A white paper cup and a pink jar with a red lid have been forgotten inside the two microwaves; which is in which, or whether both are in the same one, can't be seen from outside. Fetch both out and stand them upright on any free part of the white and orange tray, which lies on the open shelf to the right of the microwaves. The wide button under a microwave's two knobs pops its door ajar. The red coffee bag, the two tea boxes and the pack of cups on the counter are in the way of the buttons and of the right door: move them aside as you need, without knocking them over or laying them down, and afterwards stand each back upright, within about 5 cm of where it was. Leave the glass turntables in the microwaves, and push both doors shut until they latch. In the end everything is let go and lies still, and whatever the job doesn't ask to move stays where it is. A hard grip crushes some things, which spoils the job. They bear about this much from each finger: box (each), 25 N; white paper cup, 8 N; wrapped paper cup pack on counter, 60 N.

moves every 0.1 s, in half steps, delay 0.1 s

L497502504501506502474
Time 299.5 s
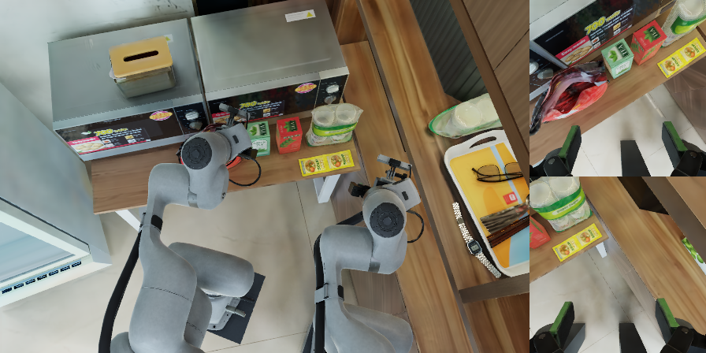C570 R570798347518587546594498467086e537755200 L471802384518588544594498466086e435756239

L495506507503510501474
L486512516505522502478
L479518524510532502488
L473524536513542503500
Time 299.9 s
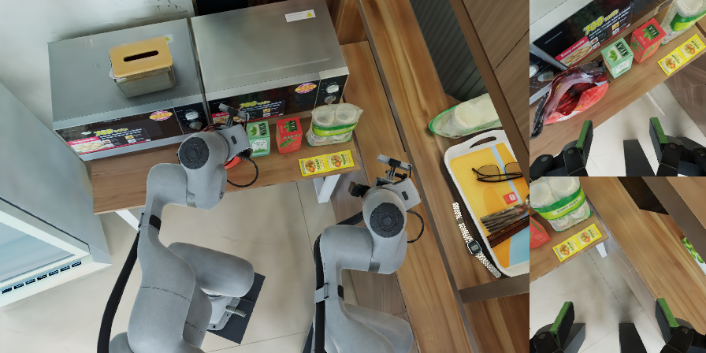C570 R570798347518587546594498467086e537755200 L470803385519588544592499461061e433756239

L474528542515548504500
L474532547515552504500
L474534551516554505500
L470538556514554506500
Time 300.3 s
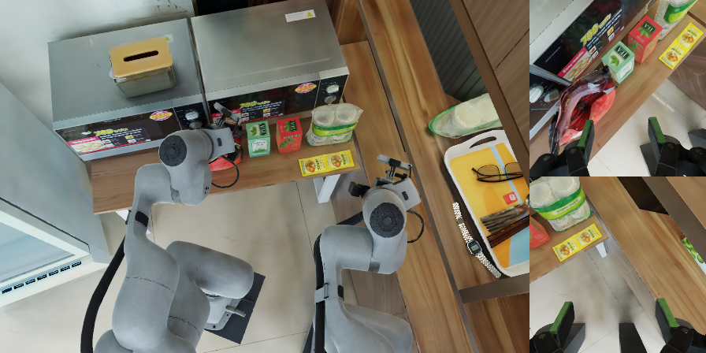C570 R570798347518587546594498467086e537755200 L464807389528585544581504441060e427755243

L466540562514554506500
L460538567514554506500
L456536574513554509500
L453536575513550509500
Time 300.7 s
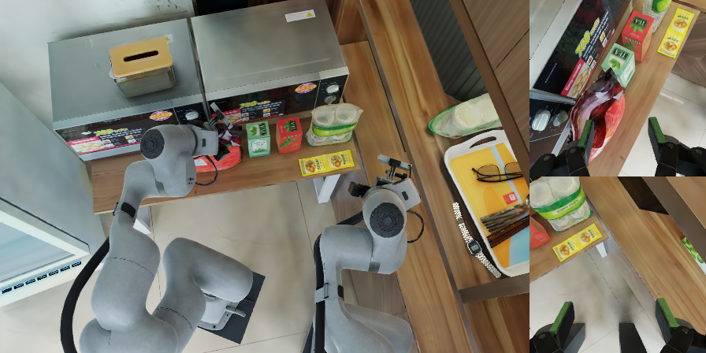C570 R570798347518587546594498467086e537755200 L459814395538583541562510422060e418752251

L456534574512546510500
L463526564509536509500
L466522557509532509500
L472516550508526507500
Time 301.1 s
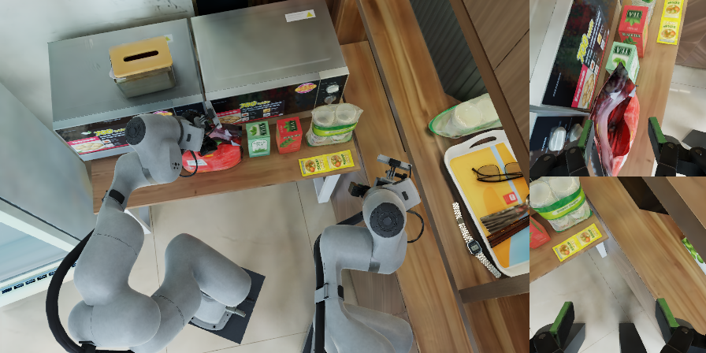C570 R570798347518587546594498467086e537755200 L453819403545581536544515411060e411750262

L475514544506522508500
L479512538505518506500
L480510532504516507500
L485508528503514505500
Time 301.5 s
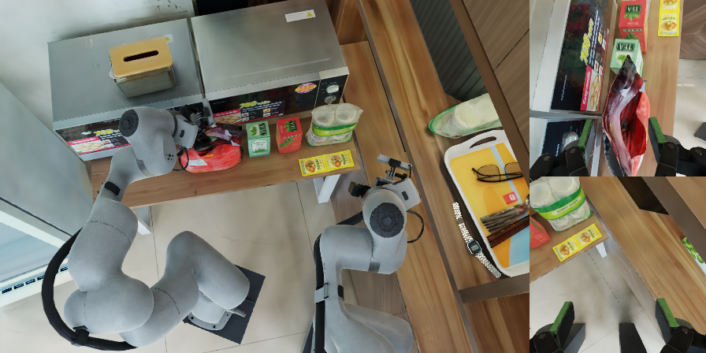C570 R570798347518587546594498467086e537755200 L450822407548581534534519408060e408749268

L484506526503512505500
L485508523503512505500
L483508524503514505500
L486506521500512504500
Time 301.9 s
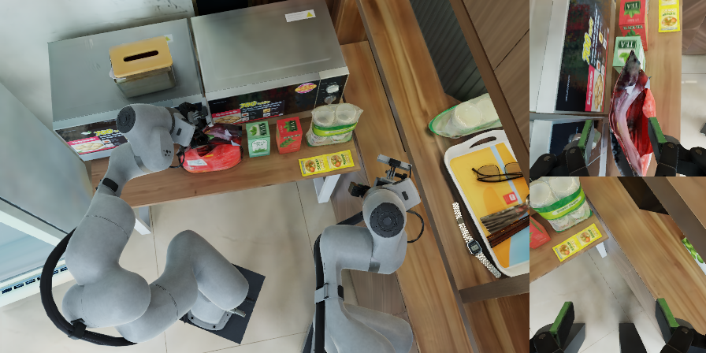C570 R570798347518587546594498467086e537755200 L448823409548581533529521407060e406749271

L490504516500508504500
L493500513497506504500
L494500510497504504500
L493500508
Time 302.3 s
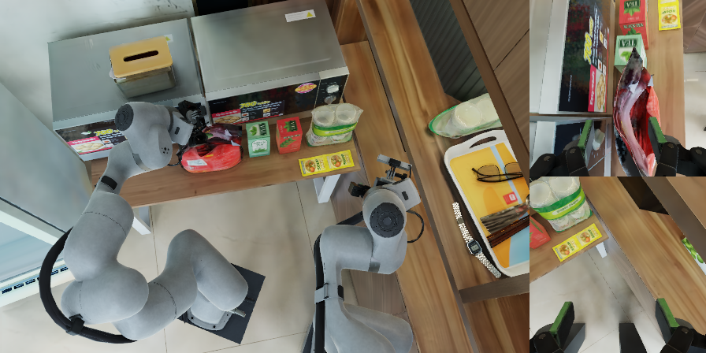C570 R570798347518587546594498467086e537755200 L448823411549581533527522406060e405749273

L495500507
L496500506
L497500504
hold
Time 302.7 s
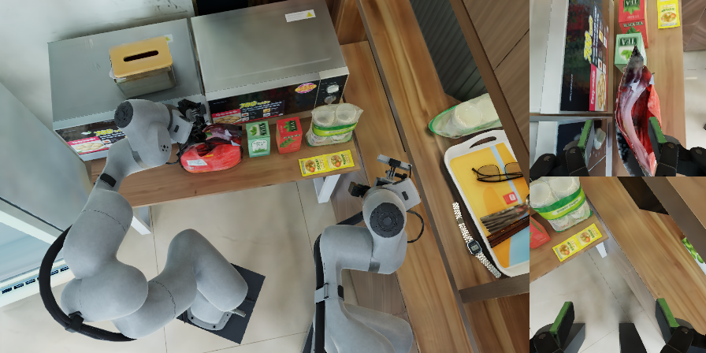C570 R570798347518587546594498467086e537755200 L447823412549581532525522406060e405749274

hold
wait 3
L503506501
L504514503
L508532507
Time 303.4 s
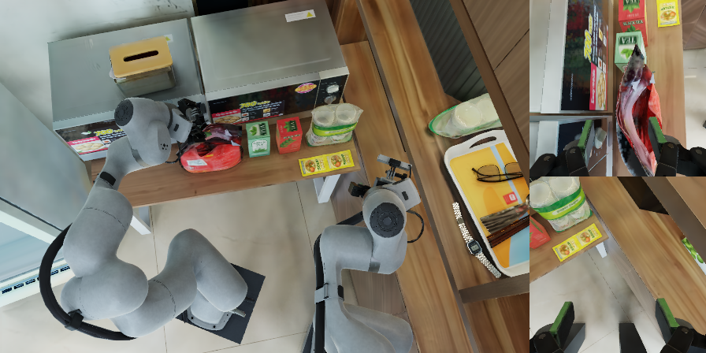C570 R570798347518587546594498467086e537755200 L447824412548582531525521405060e405748276

L513548512
L516560519
L520566521
L519556520
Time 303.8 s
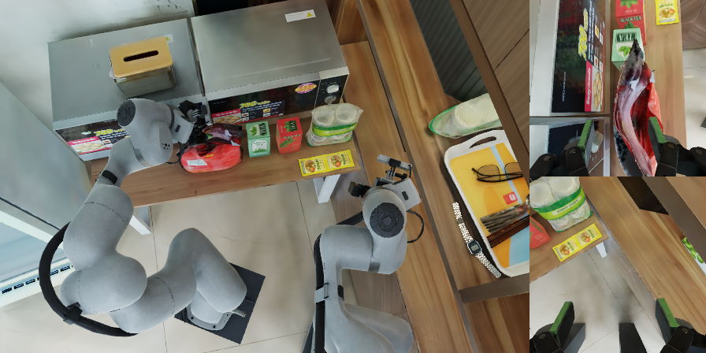C570 R570798347518587546594498467086e537755200 L448830413549582529524519405060e404748279

L514544515
L510526511
L506514508
L505508506506498499460
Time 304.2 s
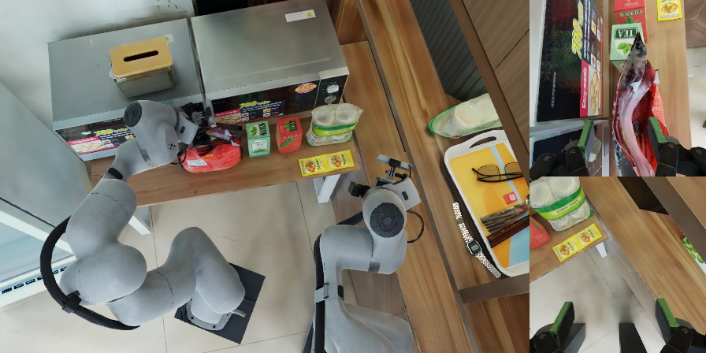C570 R570798347518587546594498467086e537755200 L449835414548583529523519405060e404747283

L505506506506498499460
L506506504504498500460
L505504502502500499460
L503502501502500499463
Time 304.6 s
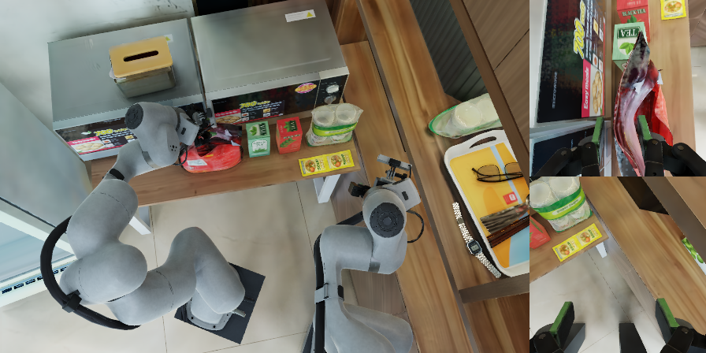C570 R570798347518587546594498467086e537755200 L449836415548582531524521405032e404747284

L501500502500500500473
L501498502499500498483
L503500496499500498491
L503500496499500498491
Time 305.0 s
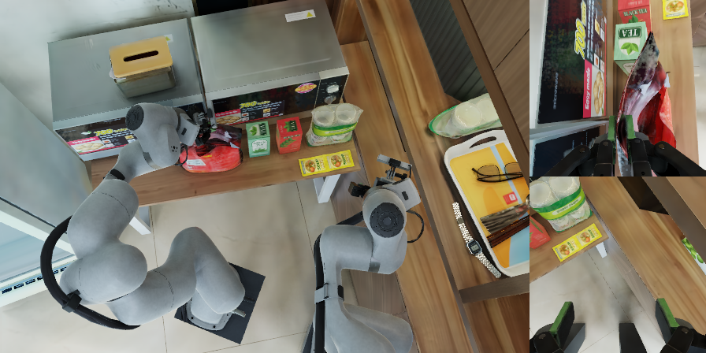C570 R570798347518587546594498467086e537755200 L449836415548582532524523406009e404747284

L503500496499500498491
hold
hold
hold
hold
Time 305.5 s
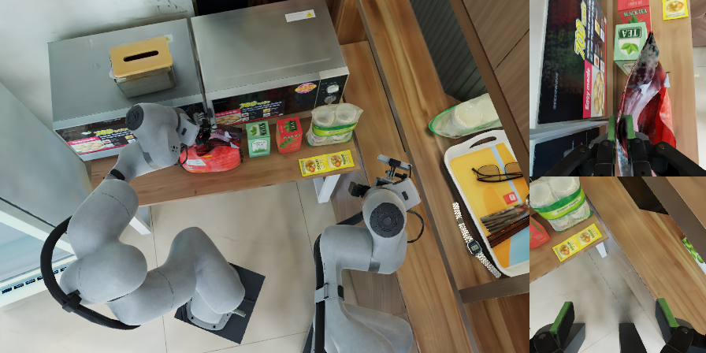C570 R570798347518587546594498467086e537755200 L450836415548582532524522406009e404747284

L501492497
L501482497
L500456496
L502430495
L499388494500498500491
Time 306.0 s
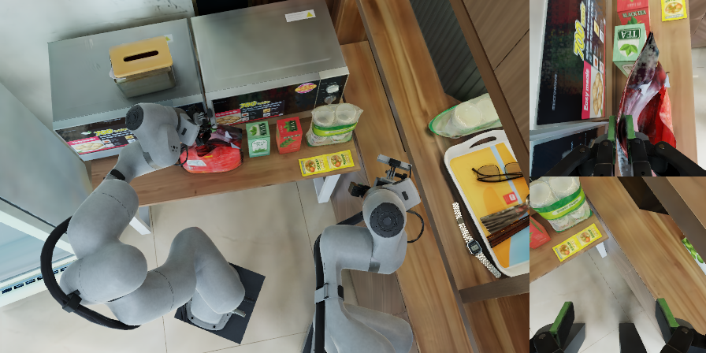C570 R570798347518587546594498467086e537755200 L450836415549582531524522405009e404747283

L496352496500494500491
L494324496502490499491
L490356498502492499491
L491352496502490499491
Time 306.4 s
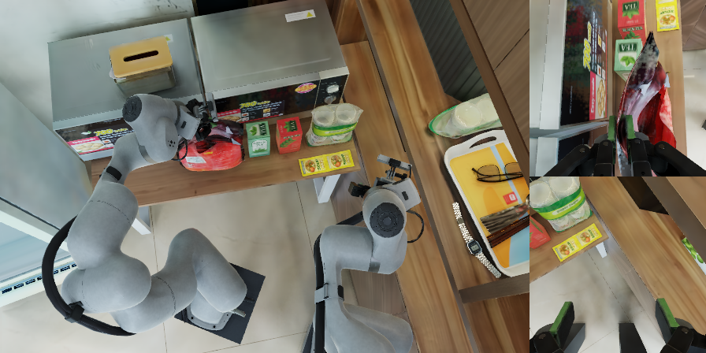C570 R570798347518587546594498467086e537755200 L452821413548582530524521405009e406746278

L496348496502488499491
L501328497502486499491
L498360501502488499491
L501354506503484501491
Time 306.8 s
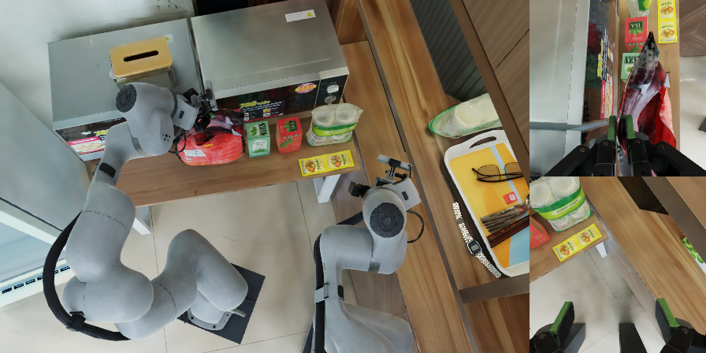C570 R570798347518587546594498467086e537755200 L453804413548582532527521406009e408747273

L503350510501482502491
L511334521501476502491
L515320530501472502491
L505362529499476503491
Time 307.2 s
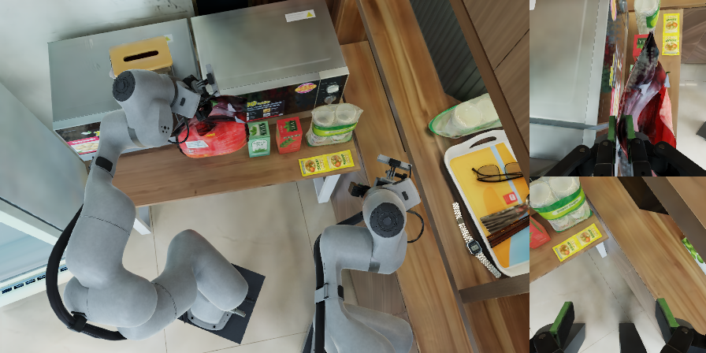C570 R570798347518587546594498467086e537755200 L455789414546581535532521408009e409746272

L510372542499474503491
L514376554497470504491
L519372569499464503491
L526368579500462504491
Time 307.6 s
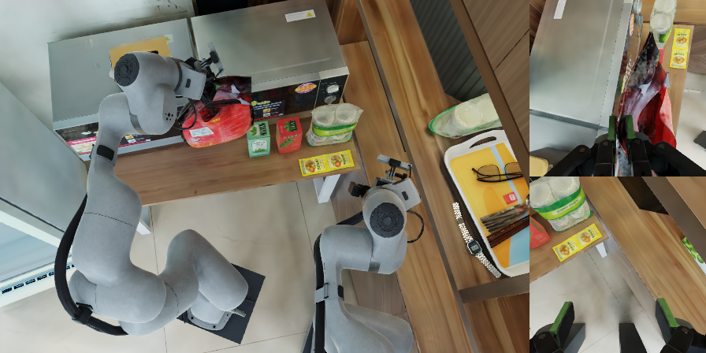C570 R570798347518587546594498467086e537755200 L459771419542581541544521413009e415742276

L525380586500462504491
L524394587500462504491
L519406591499462503491
L517414592499462503491
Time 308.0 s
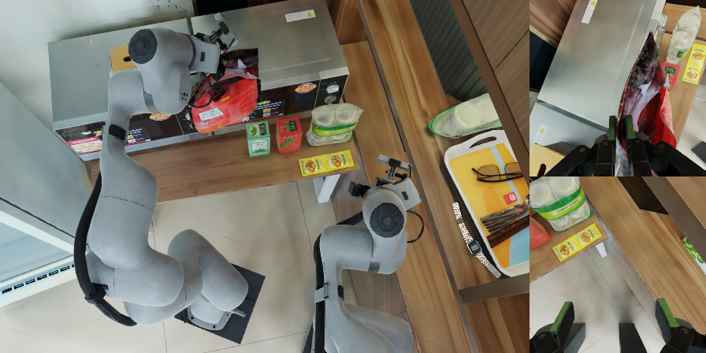C570 R570798347518587546594498467086e537755200 L464759430535582546557521420009e424736284

L516420597501460502491
L515422600501460502491
L514428603503460501491
L511432606504460503491
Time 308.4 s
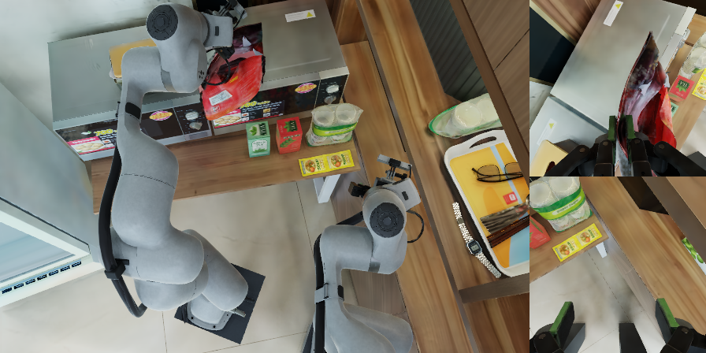C570 R570798347518587546594498467086e537755200 L468754442527583550569520430009e434732295

L506440609505458502491
L500444612505458502491
L495450615505458502491
L491452616505458502491
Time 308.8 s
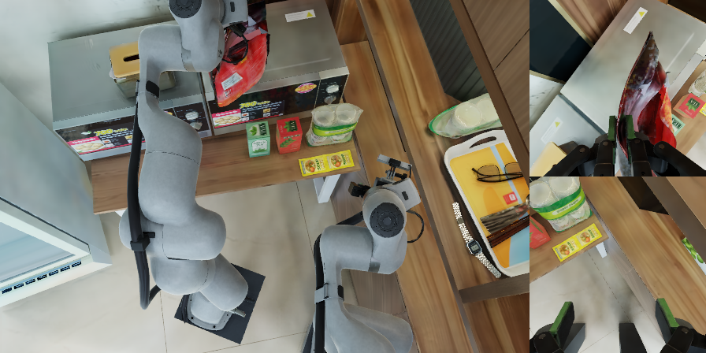C570 R570798347518587546594498467086e537755200 L471751455518583552579519442009e445731306

L490462617506456504491
L489468615506456504491
L490482599504458504491
L488494587504462504491
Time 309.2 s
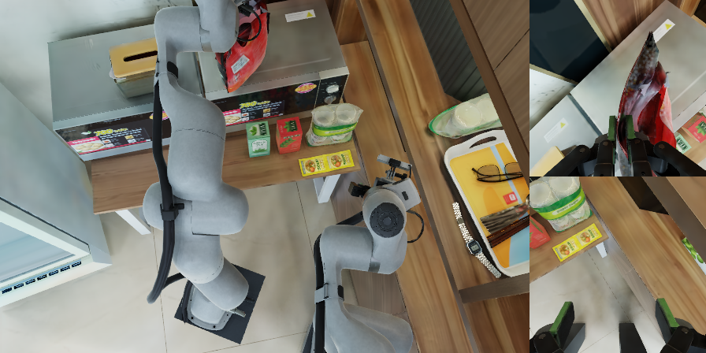C570 R570798347518587546594498467086e537755200 L472753470509583555588519457009e456733319

L487504563506470504491
L483506542506478504491
L481492525507486501491
L477486516509490500491
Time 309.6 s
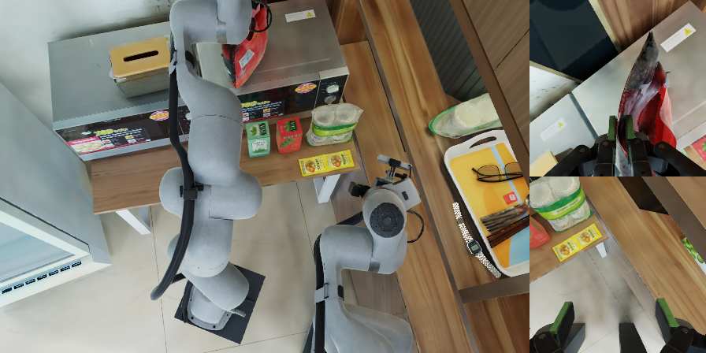C570 R570798347518587546594498467086e537755200 L474760478501584554592520466009e463736327

L476484510511492499491
L477482507511492499491
L479484504509492500491
L480482501509494500491
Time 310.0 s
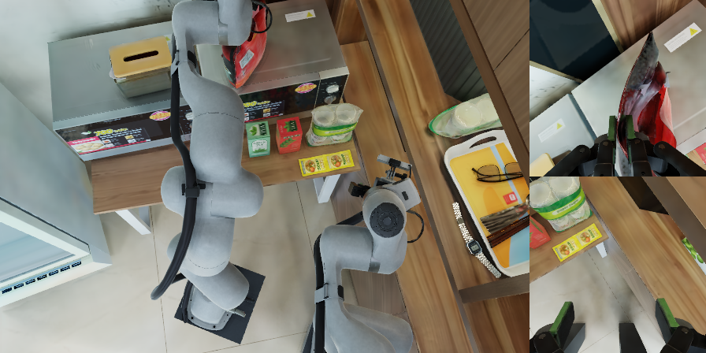C570 R570798347518587546594498467086e537755200 L473763480500584554592520468009e463737328

L481484498509494500491
L481490498507494501491
L482494496507494501491
L484496495505494502491
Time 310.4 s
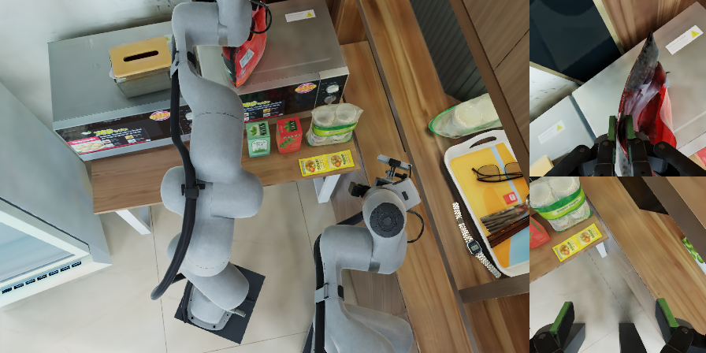C570 R570798347518587546594498467086e537755200 L473763480500583555593521468009e463737327

L484498495505494502491
L486500494505494502491
L486500494504494503491
L486500494504494503491
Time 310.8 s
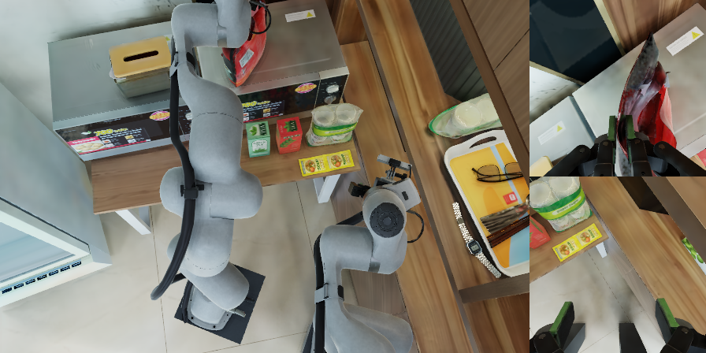C570 R570798347518587546594498467086e537755200 L473763480501583556593521469009e463736327

L486500494503494501540
L486500494503494501540
L486498494504494503540
L487492493504496503532
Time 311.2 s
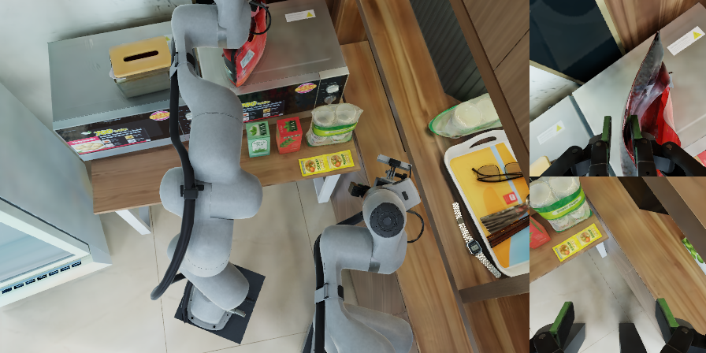C570 R570798347518587546594498467086e537755200 L472764481500583556593521470025e463736327

L491490491503498501523
L495490491502500499513
L499492494
L502496499
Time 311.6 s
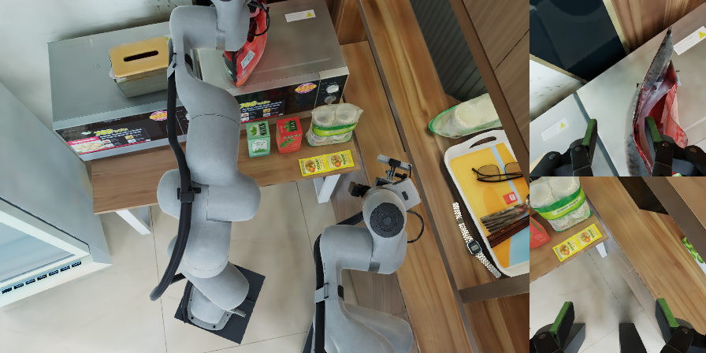C570 R570798347518587546594498467086e537755200 L470764480498582558593522472052e462735325

hold
L502502504
L502502504
L500502504
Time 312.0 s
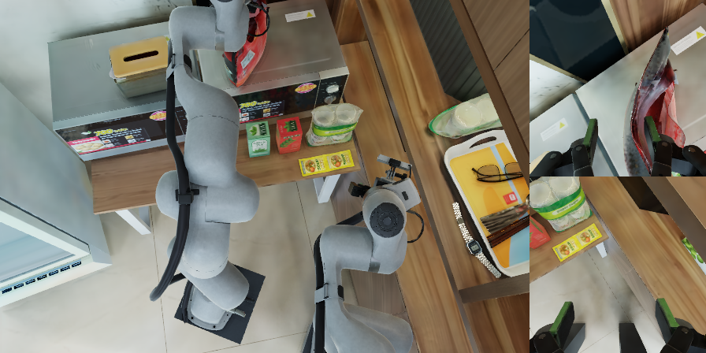C570 R570798347518587546594498467086e537755200 L471763479499582558593521471052e461735325

L498500505
L498500505
L498500505
L498500505
L498500505
L498500505
L497500504
L497498504
L497498504
L496496502
L498496501
L499496503
hold
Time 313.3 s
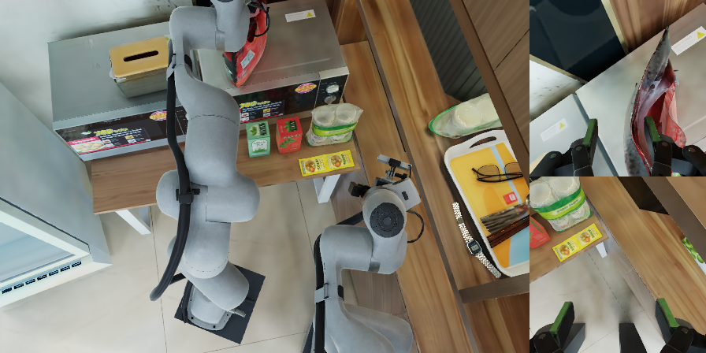C570 R570798347518587546594498467086e537755200 L471764479499582558593522471052e461735325

hold
hold
hold
hold
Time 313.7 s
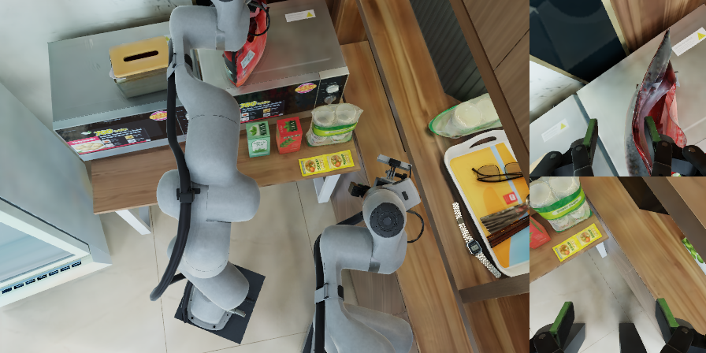C570 R570798347518587546594498467086e537755200 L471763480499581558593522471052e461735325

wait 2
R504498491497500495500 L502492495
R512498483495500491500 L503484492
R525494461487500479500 L505462484
R536490439479500468500 L508446476
R548484422474498462500 L511428468
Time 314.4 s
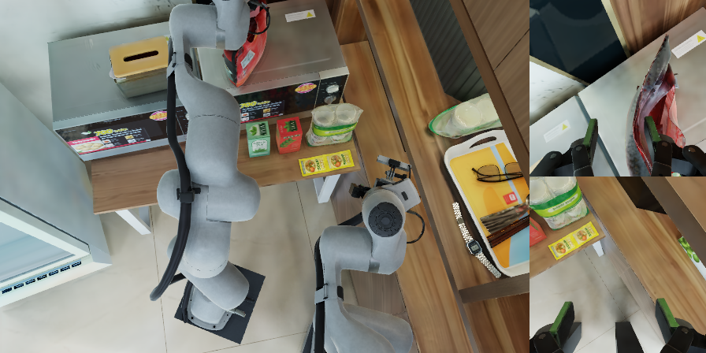C570 R571799346521587544594493467086e537756199 L471760480498581559593522472052e462735325

R556476411470498459500 L511420461
R562474406468498463500 L512422449503494496500
R564472405466498468500 L514428439509490495500
R562474406465496475500 L518446419515486495460
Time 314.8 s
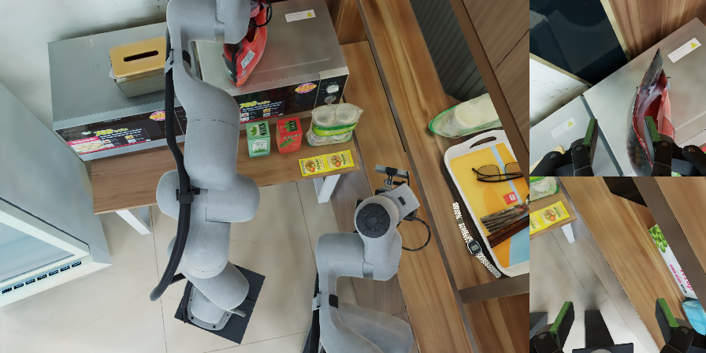C570 R578798334536588532592473471086e534760197 L472749477498580560594522474052e461735324

R560474405461496481500 L520464402520482495460
R554474403459498489500 L522488388521482496460
R552476402458500497500 L525506380521484496462
R544476401458502506500 L526524375519488497472
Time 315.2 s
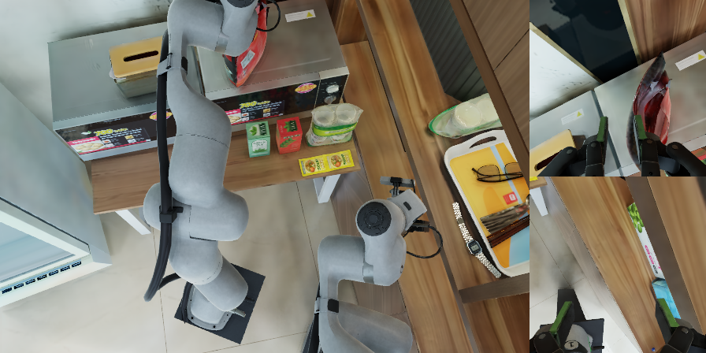C570 R585797321543589516589460479086e531762196 L472740468488574567596526489024e454732314

R539478400458504510500 L526536375518488500481
R526480402462508517500 L522550379517490503491
R518482402466512522500 L516558385516488505500
R504484402472518525500 L509568393514490506500
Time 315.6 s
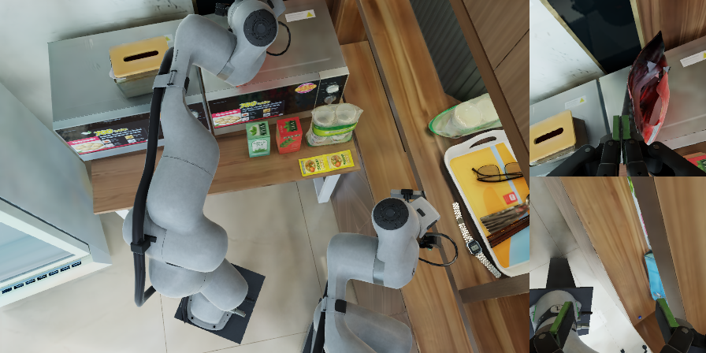C570 R589796306538592498591462484086e530761197 L474743454480568571596528501000e445730300

R493486403479522529500 L503576400513490509500
R479486405488526530500 L498582407512490510500
R469488408497528530500 L494586413511490508500
R460488408506530530500 L492590421511492508500
